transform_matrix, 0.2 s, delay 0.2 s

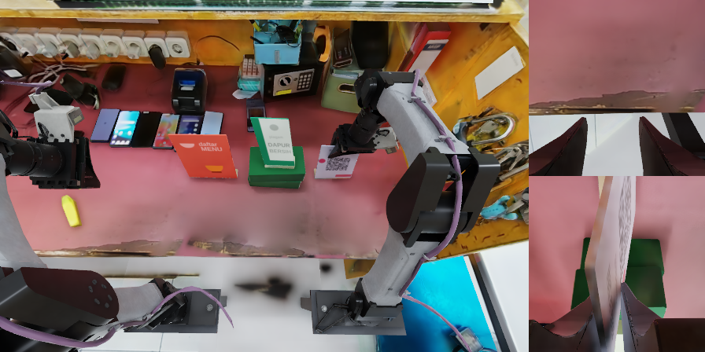R 394 -188 127, 0 6 -100, -100 0 0, 10. L 247 398 231, 42 0 -91, 0 -100 0, 34. Camera 31 12 694, 45 0 -89, 1 -100 1
right matrix: 0.003 -1.000 0.000 0.394 -0.998 -0.003 0.059 -0.188 -0.059 0.000 -0.998 0.127; gripper: 0.010
left matrix: 0.909 -0.001 0.417 0.247 -0.002 -1.000 0.001 0.398 0.417 -0.001 -0.909 0.231; gripper: 0.034

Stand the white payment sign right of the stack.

right matrix: 0.003 -1.000 -0.009 0.392 -0.999 -0.003 0.051 -0.189 -0.051 0.008 -0.999 0.125; gripper: 0.000
left matrix: 0.908 -0.002 0.419 0.247 -0.003 -1.000 0.002 0.398 0.419 -0.003 -0.908 0.231; gripper: 0.035
